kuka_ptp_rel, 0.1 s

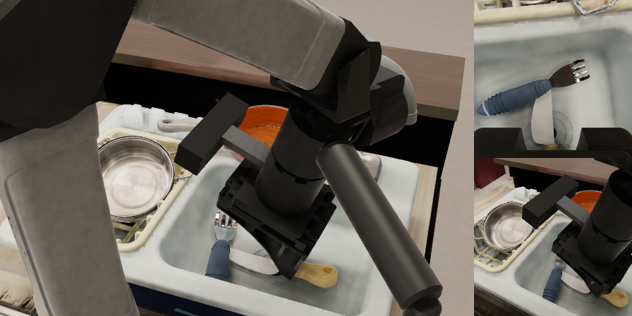R joints -30 88 53 -60 -19 -114, 222 -110 41, 11 31 -94, 99 -14 7, 15. Camera -217 -210 510, 75 28 -60, 35 -94 0

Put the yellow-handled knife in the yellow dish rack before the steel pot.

PTP_REL {A1 -0.77, A2 0.48, A3 0.81, A4 -0.48, A5 0.39, A6 -0.95}
GRIP(0.0)
